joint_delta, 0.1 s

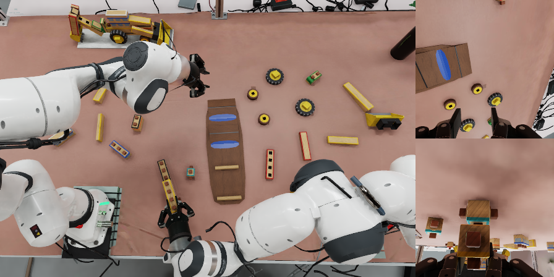R joints 89 51 21 -90 -86 105 -45, 21 190 72, 81 30 -51, -35 94 0, 32. L joints -55 -2 8 -135 -9 166 -124, 422 55 289, 34 -43 -84, 93 -1 38, 44. Camera -49 27 1057, 31 3 -95, 0 -100 -3

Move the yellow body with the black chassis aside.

R501501500500500501500468
